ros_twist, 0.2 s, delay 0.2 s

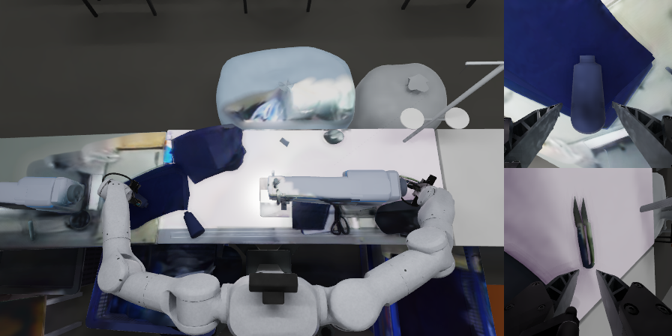R 410 -657 44, 42 -26 -87, 76 -42 49, 25. L 353 620 75, 11 20 -97, -88 48 0, 78. Camera 145 18 1352, 26 5 -97, 1 -100 -5

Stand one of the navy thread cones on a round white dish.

right_twist: {linear: {x: -0.010, y: 0.005, z: 0.023}, angular: {x: 0.00, y: 0.02, z: 0.01}}
right_gripper: {position: 0.026}
left_twist: {linear: {x: 0.003, y: 0.005, z: -0.016}, angular: {x: 0.00, y: 0.00, z: 0.00}}
left_gripper: {position: 0.078}
